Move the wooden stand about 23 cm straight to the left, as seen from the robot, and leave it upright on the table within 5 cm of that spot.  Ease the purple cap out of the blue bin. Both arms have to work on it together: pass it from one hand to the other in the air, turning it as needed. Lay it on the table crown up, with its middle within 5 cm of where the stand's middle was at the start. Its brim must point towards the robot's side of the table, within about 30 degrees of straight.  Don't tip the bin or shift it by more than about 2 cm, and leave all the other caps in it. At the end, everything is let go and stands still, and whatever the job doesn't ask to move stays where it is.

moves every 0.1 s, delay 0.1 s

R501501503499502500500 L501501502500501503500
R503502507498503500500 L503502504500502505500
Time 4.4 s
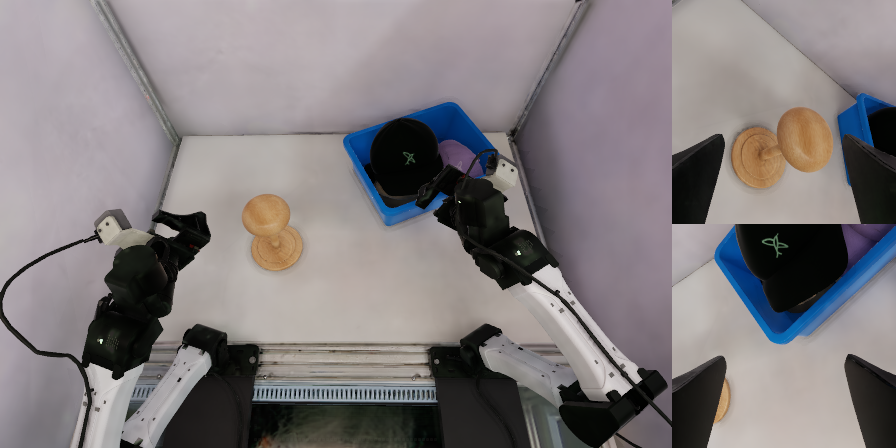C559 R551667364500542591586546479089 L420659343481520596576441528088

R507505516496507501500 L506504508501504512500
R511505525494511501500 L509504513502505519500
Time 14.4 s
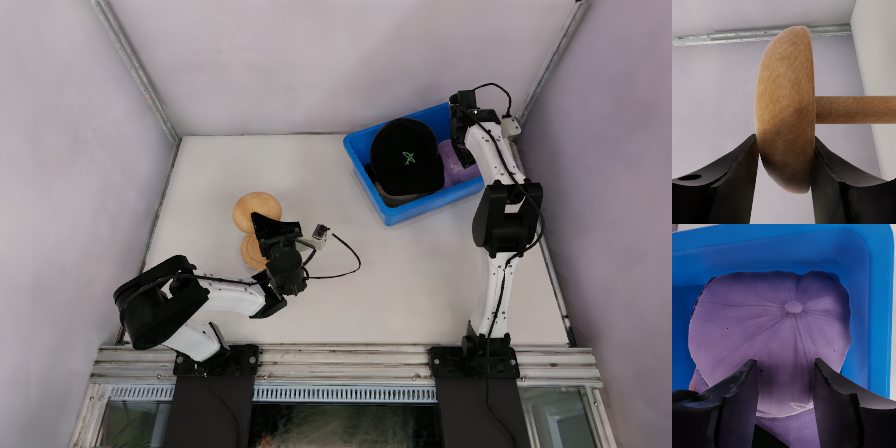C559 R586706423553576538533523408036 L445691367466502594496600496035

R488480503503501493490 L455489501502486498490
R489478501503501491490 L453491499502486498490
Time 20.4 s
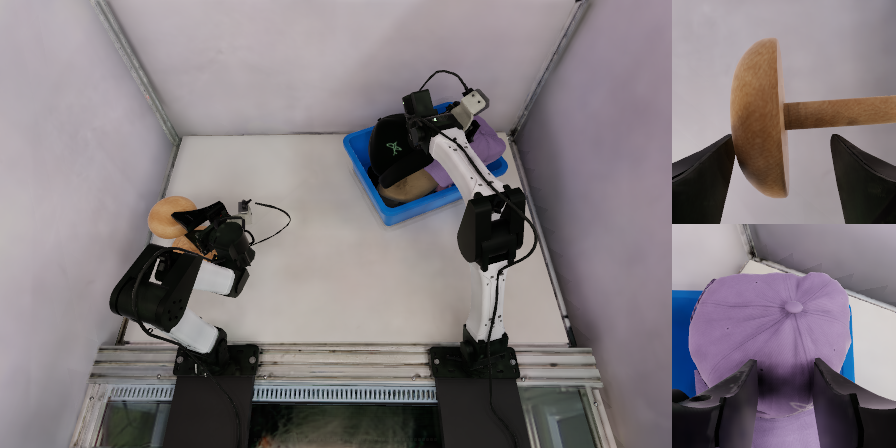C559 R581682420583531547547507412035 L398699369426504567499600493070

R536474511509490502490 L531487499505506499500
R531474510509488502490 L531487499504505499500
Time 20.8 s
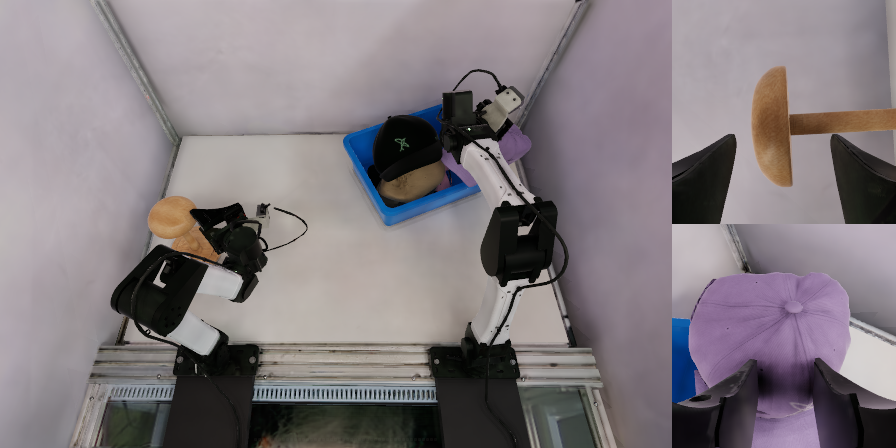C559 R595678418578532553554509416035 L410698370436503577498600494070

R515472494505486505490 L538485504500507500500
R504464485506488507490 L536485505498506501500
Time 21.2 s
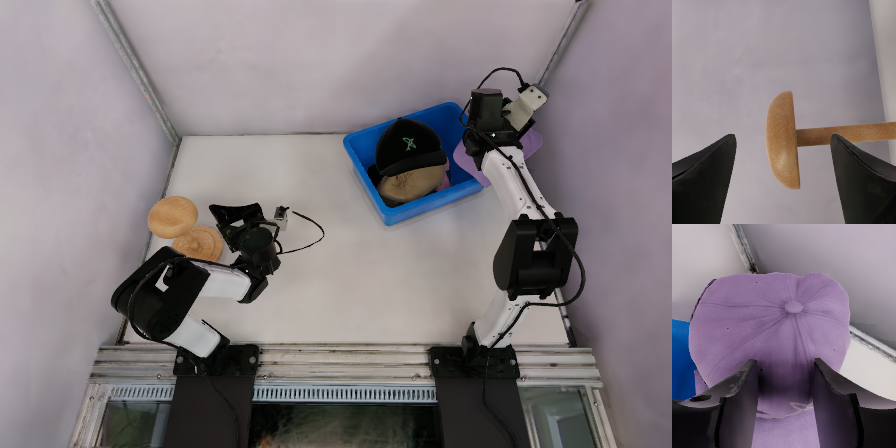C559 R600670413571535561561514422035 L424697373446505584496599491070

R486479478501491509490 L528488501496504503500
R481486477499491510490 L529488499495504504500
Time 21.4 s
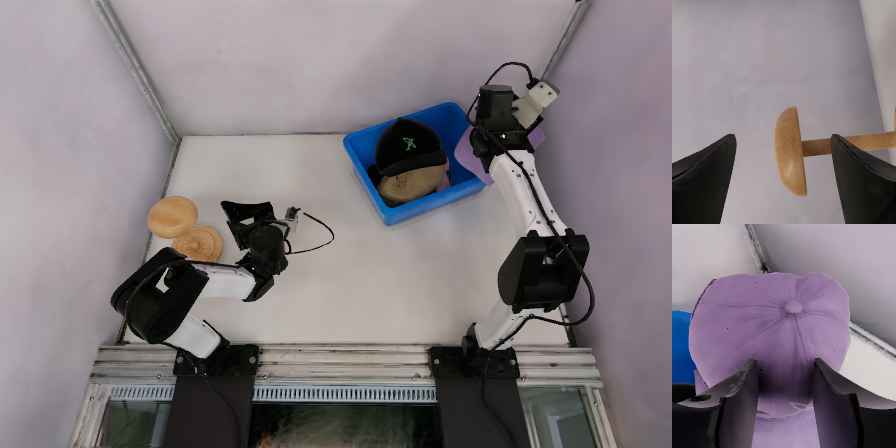C559 R599665409568536565564516425035 L429697374451507587493599488070

R477486473498491512490 L537484499494507505500
R481485478500493510490 L530484498496505503500
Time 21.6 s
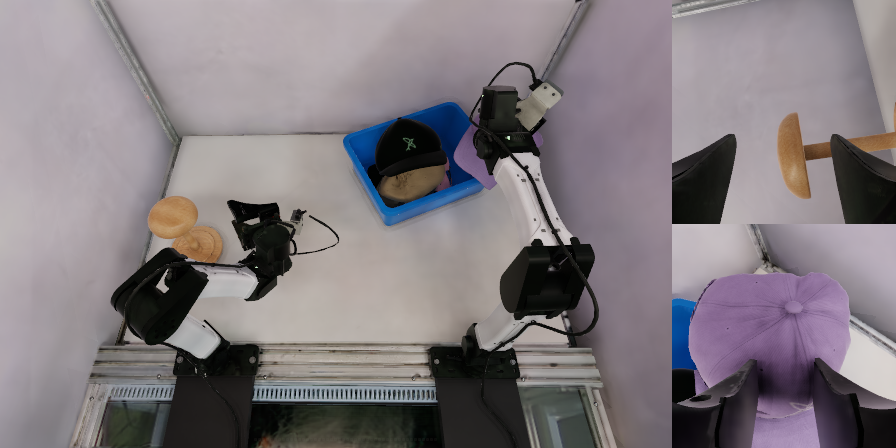C559 R597665405564541565565516426035 L434696375455510589490598484070

R473480478502492511490 L527484495496505504500
R467479480503492512490 L528485493495505505500
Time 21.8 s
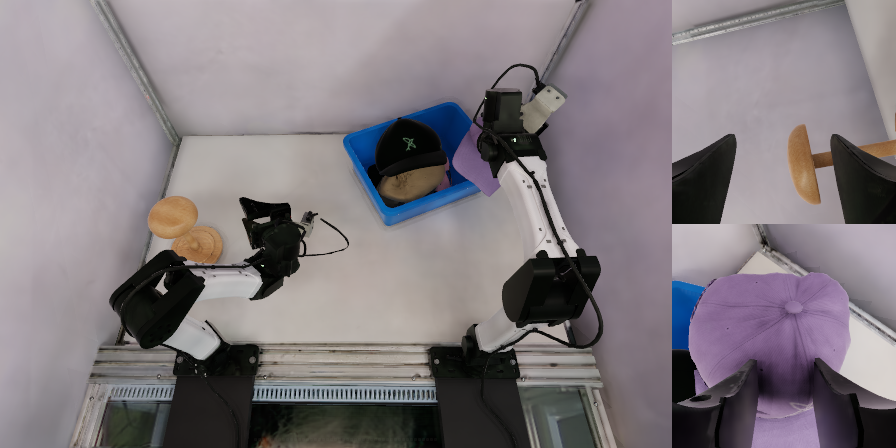C559 R595664401562544566566517427035 L439695375459511590488598482070

R460480478502491514490 L535482492495507506500
R468483483503493512490 L529482493497506504500
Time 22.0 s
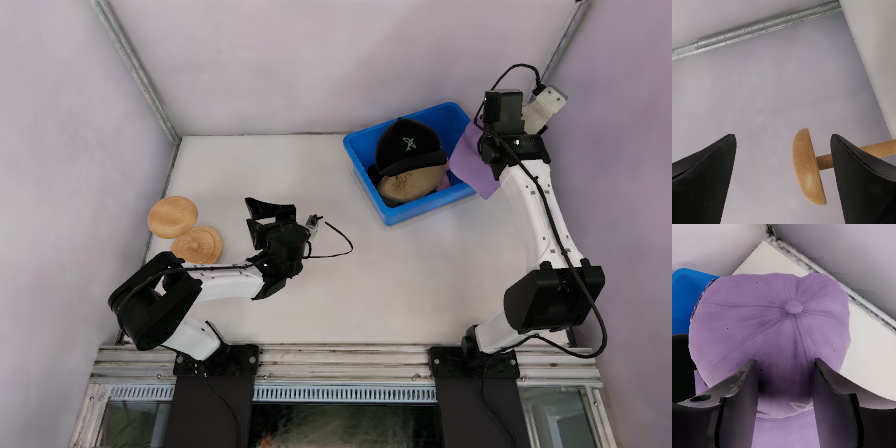C559 R591662397557547567568519429035 L443695374462514592484596479070

R466485483502493513490 L525481490497505505500
R464489483502494513490 L524481488496505506500
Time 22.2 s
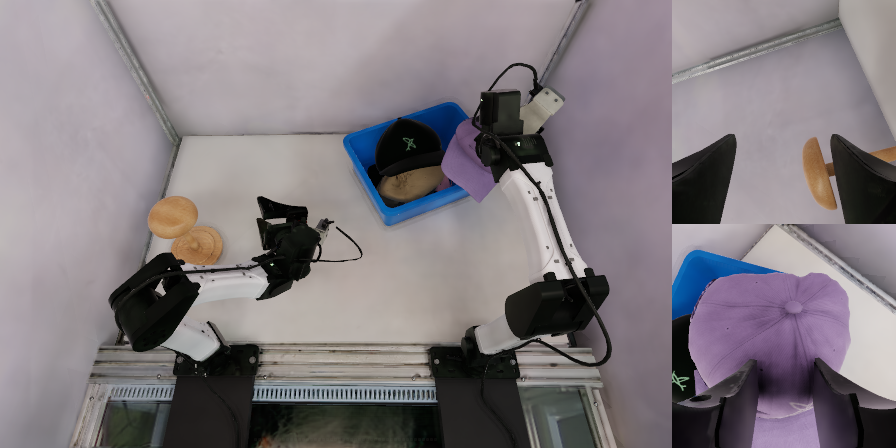C559 R586659393552550569570522432035 L450694373468516593480595476070

R456490483501493514490 L531477486496508507500
R463491488502494512490 L526477487498506505500
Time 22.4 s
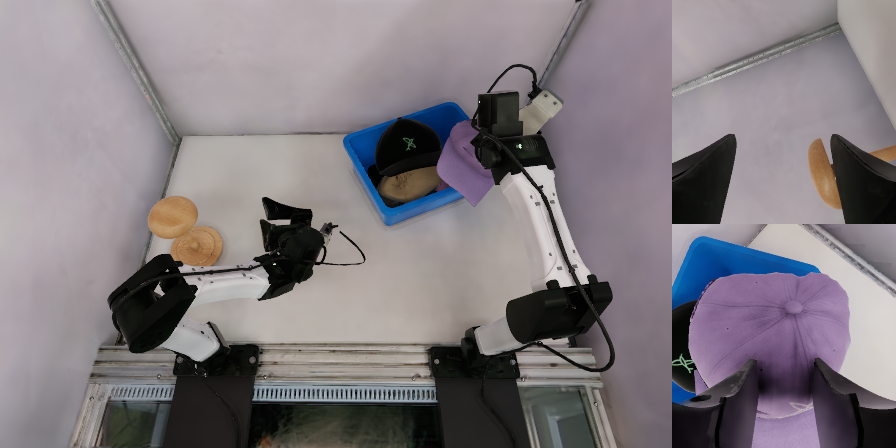C559 R580659390547553571571525434035 L455692372472519594475593474070

R463492488502495512490 L522477485498506506500
R462493488502496512490 L520477483497506507500
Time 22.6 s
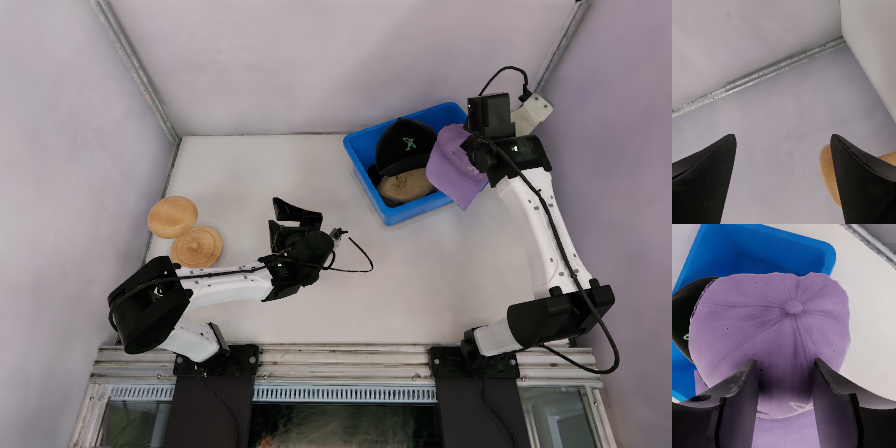C559 R575658388543555571572527436035 L459691370477521595471592473070

R454494487502495513490 L525474479497508508500
R462493491502496512490 L521475482498506505500
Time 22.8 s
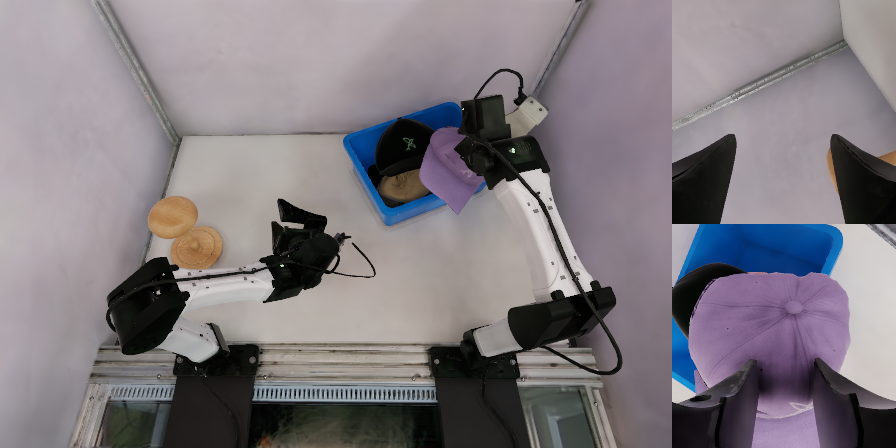C559 R568658385538558572573529438035 L463689368481523595466590472070

R463494492502496512490 L517475481498507506500
R462495492502497513490 L515475479498507508500
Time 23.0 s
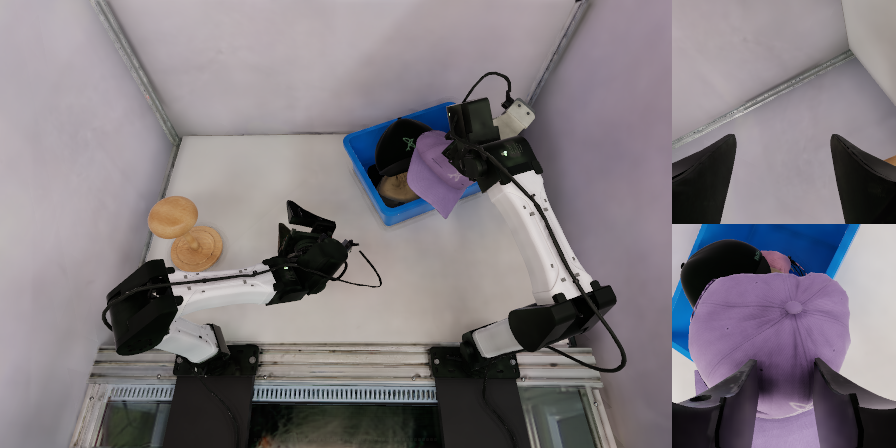C559 R564658383534560572573531439035 L467687365485525596462588471070

R453498491502495514490 L518472475498509509500
R460498494502496512490 L516473479500507506500
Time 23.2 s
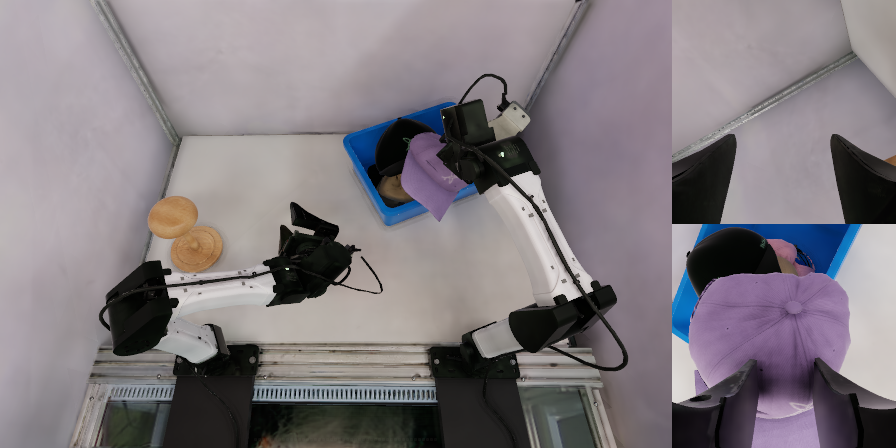C559 R557659381530561573574534442035 L470685362489527596456585471070

R461499496501497512490 L512472478500507507500
R460501497500498512490 L508472477500507508500
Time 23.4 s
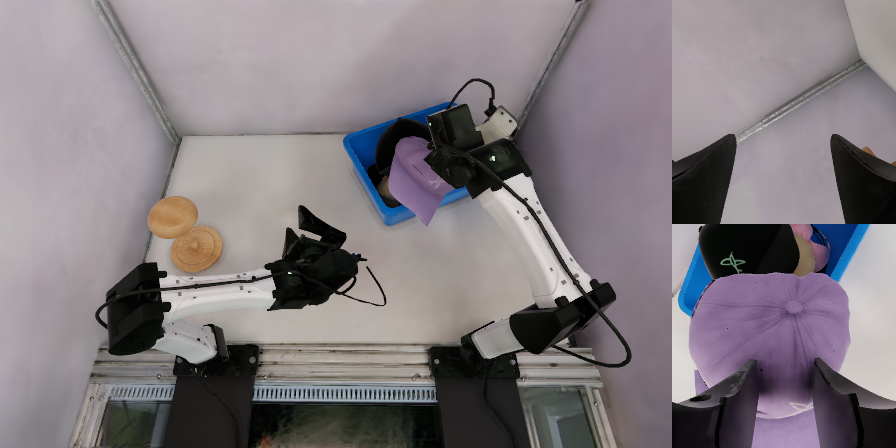C559 R553659380526563573574536443035 L473683359493528596453584472070

R451502497500496513490 L510468473499509509500
R458504501499497511490 L508470477500507507500
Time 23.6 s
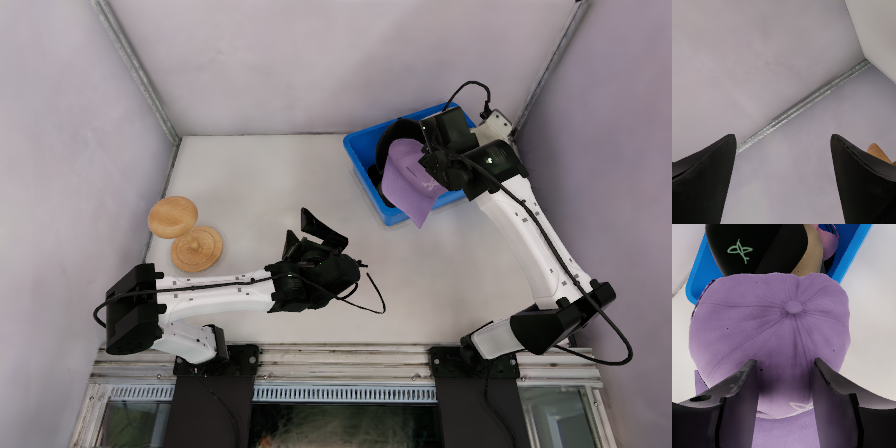C559 R547659377521563574574540445035 L475681355497530595447580473070

R457510503498497511490 L504470478501507507500
R456512504497497511490 L500472477501507509500
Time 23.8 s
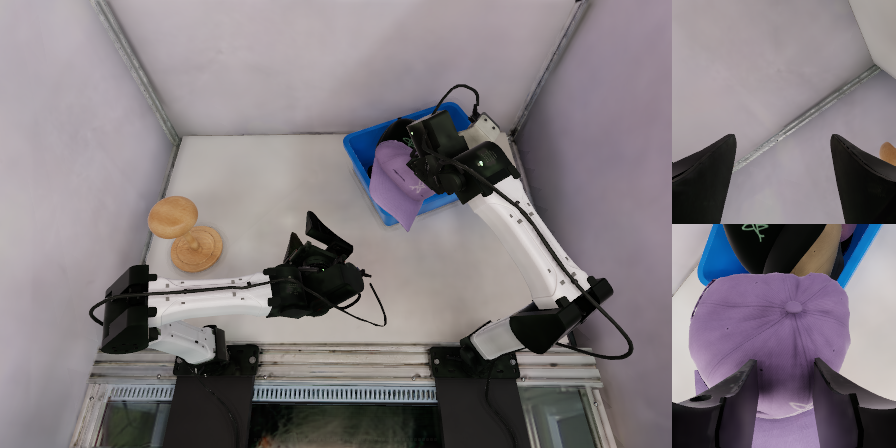C559 R542660376518565574573541446035 L477678352500531595444579474070

R448513502497496512490 L501469474501509510500
R456510503498497510490 L501469478502507507500
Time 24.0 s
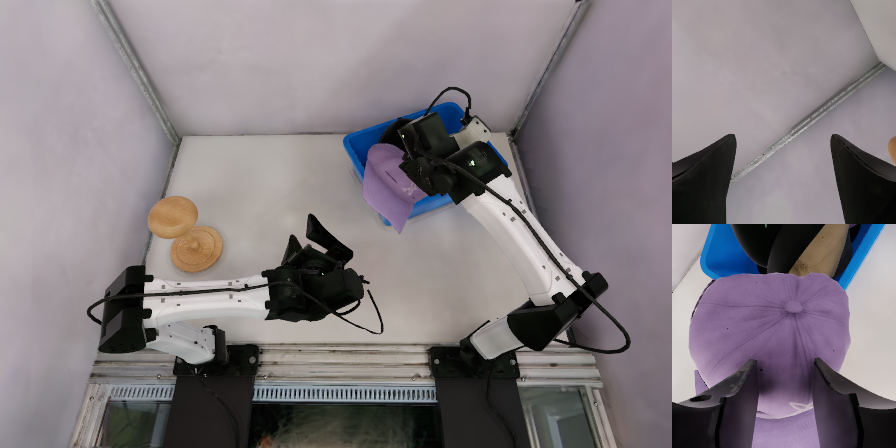C559 R537661376515566574573543447035 L478677349502533594439575475070

R455511504498497511490 L498471482502506506500
R454511505498497512490 L495474485503504506500
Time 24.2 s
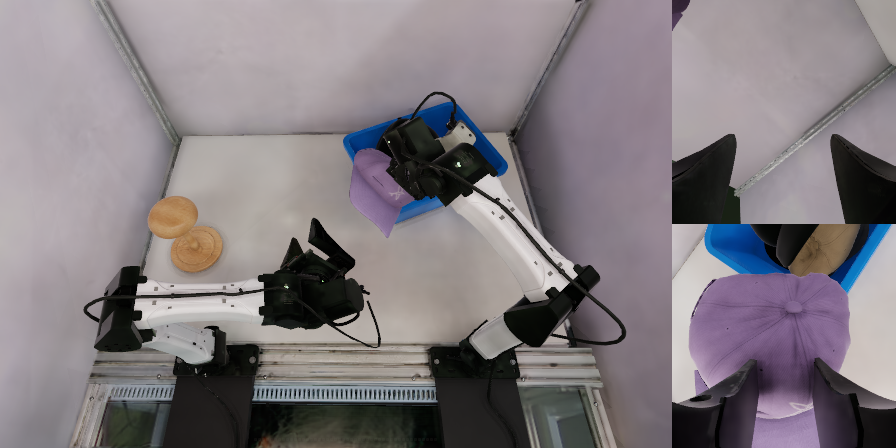C559 R530664375510568572573544448035 L480673345507534594435573478070

R448512505497496513490 L496474483503505507500
R453510506498496511490 L497475486503504504500
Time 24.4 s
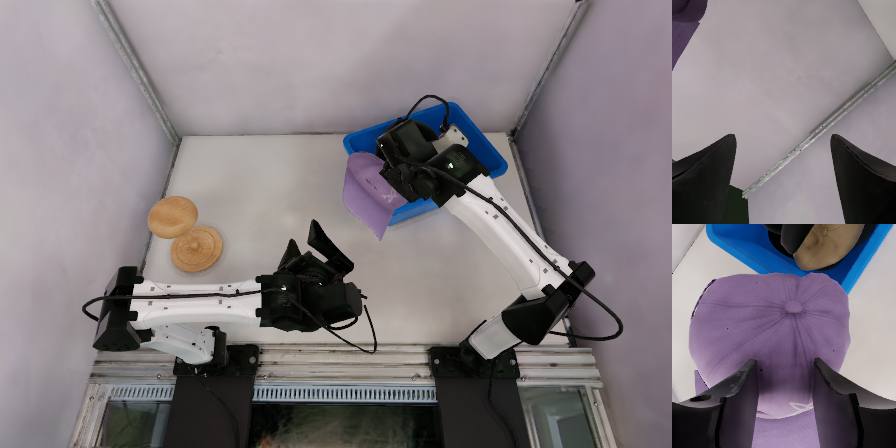C559 R525666374506570571573545449035 L479672343508535593431570479070

R451511508497496512490 L497477489504503503500
R451510509498496513490 L496480493504502502500
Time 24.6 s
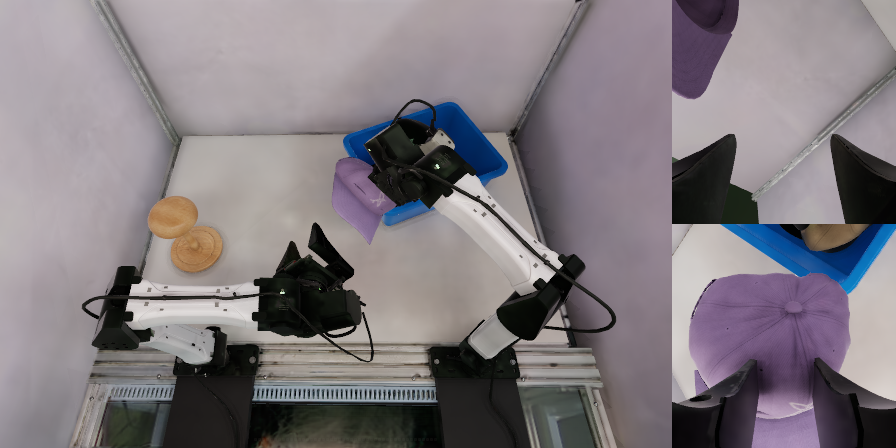C559 R520669373503572569573545449035 L480670341509536593429568481070

R449509509498496514490 L497481494504502501500
R453508509499496513490 L498480495504502500500
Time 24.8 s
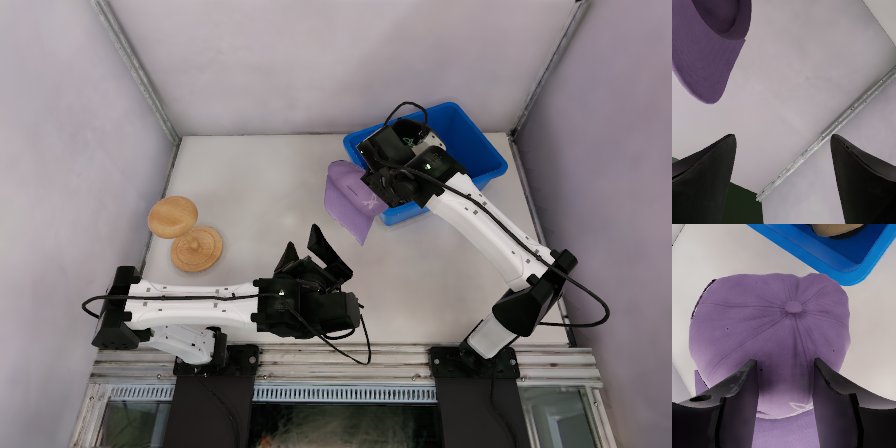C559 R515670373499573568572547450035 L479670340509536593427566481070

R457507509498497512490 L498481497504501498500
R462505509499498511490 L498482498504500498500
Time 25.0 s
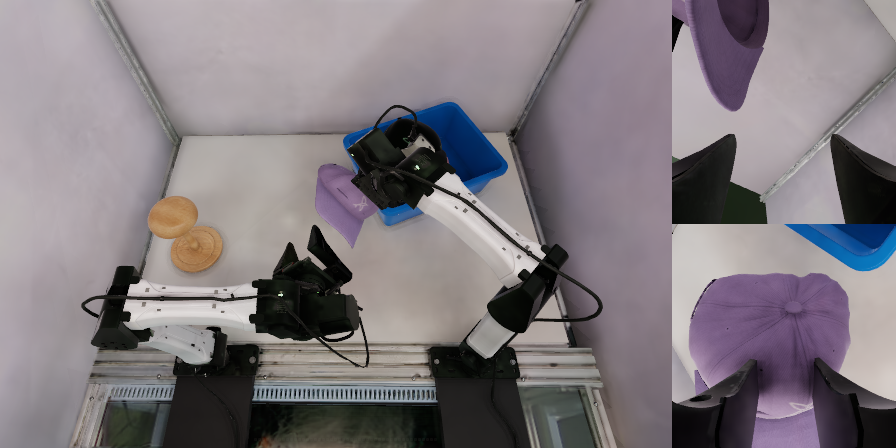C559 R511673373496575567572548450035 L479669340510537592427566482070

R465504509499498510490 L498483498504500498500
R468504508499498509490 L499483498505500498500
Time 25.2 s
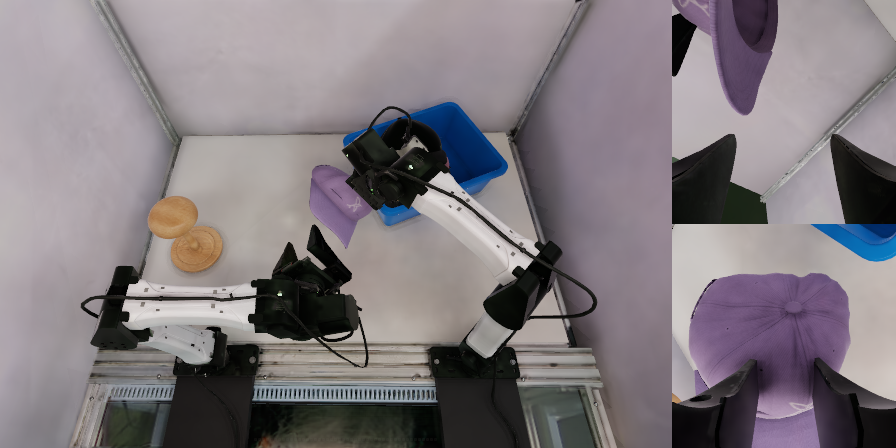C559 R508674374494575566571549450035 L479669340510537592427565481070

R470503508499498509490 L499484498505500498500
R472501509500498509490 L499485499505500498500
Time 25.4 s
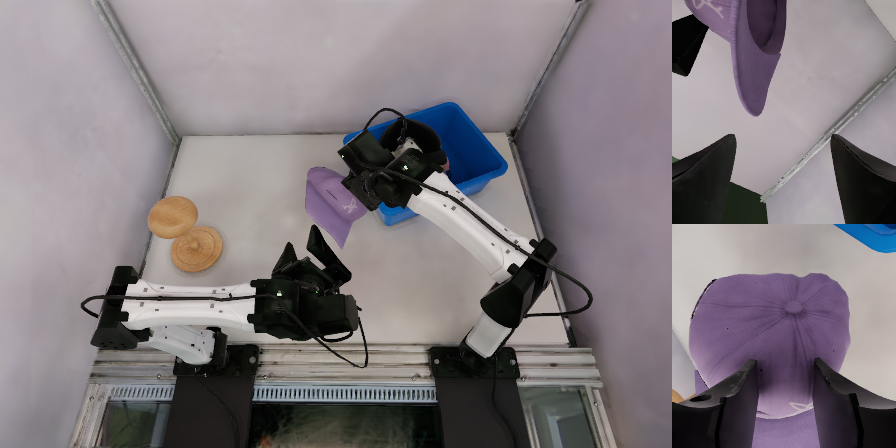C559 R505675374493576565571550450035 L479668339511537592427566482070

R473501508500498509490 L498487501505499498500
R474501508500498508490 L497490501504499499500
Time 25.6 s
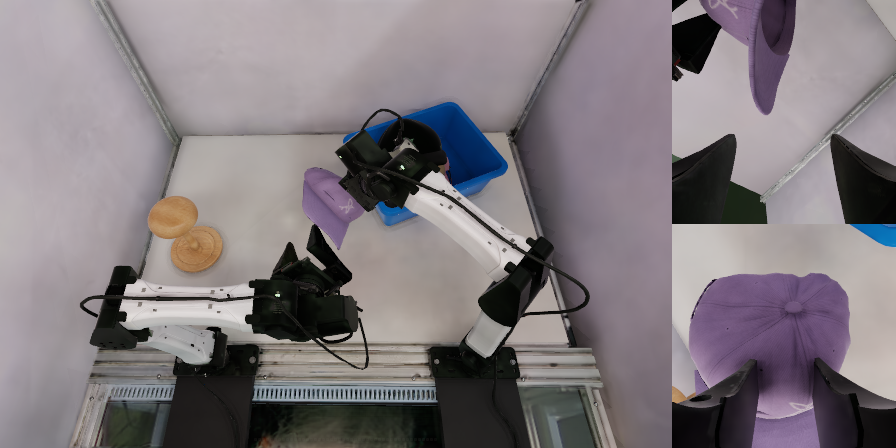C559 R504675374491576564570551450035 L479667339511536593428567483070

R474502508500498508490 L499493501503499500500
R476502508500498507490 L500497501
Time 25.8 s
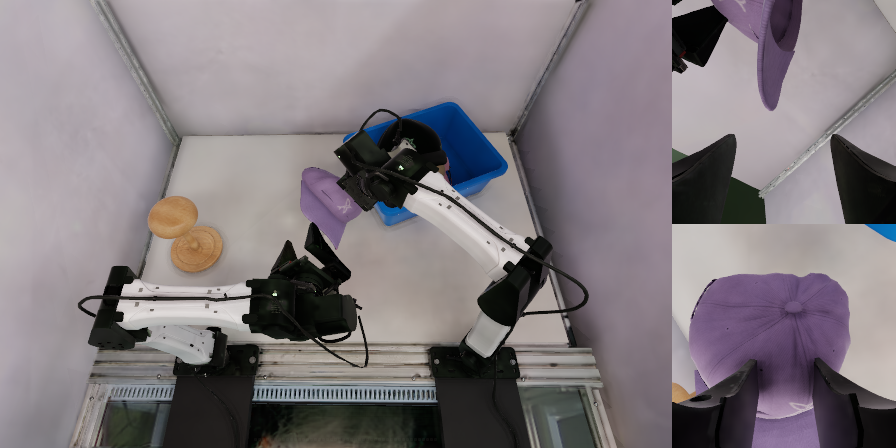C559 R503675374490576564570551450035 L478666339511534593429568483070

R478500508500499507490
R481499507501499506490
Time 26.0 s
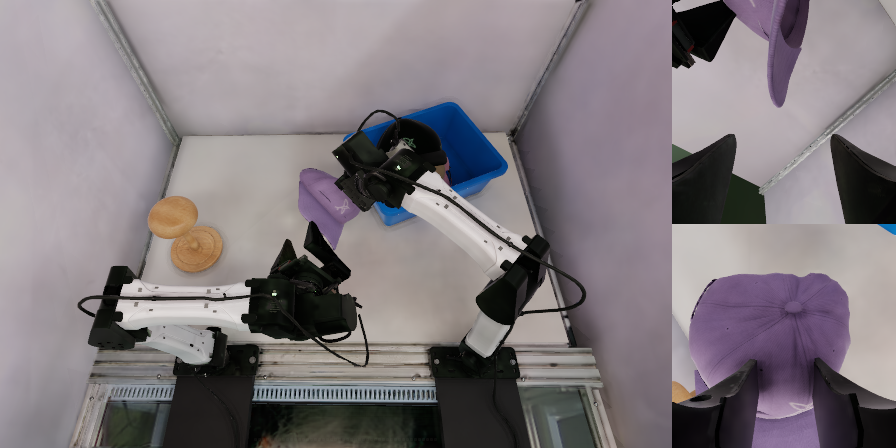C559 R502676374489577563570551450035 L478665339511533594429568484070

R482498507501499506490 L501502500
R483498507501499505490 L501502500
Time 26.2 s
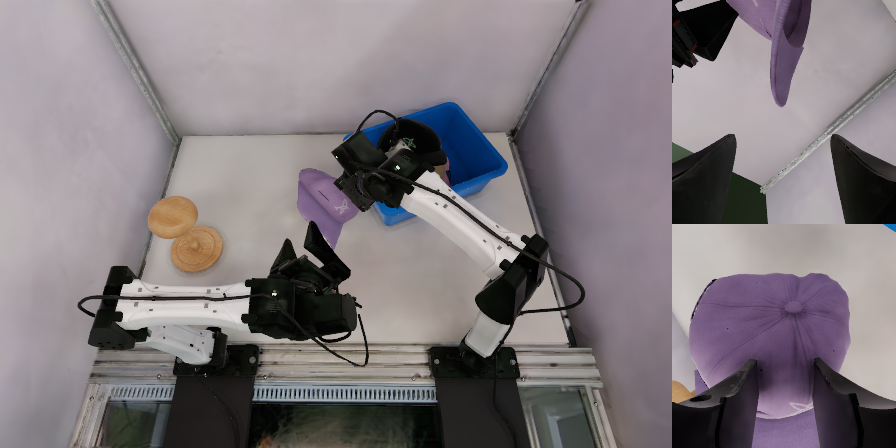C559 R501676374489577563570551450035 L478664339511533594429568484070

R484498507501500505490 L501502500
R486499506501500505490 L501502500
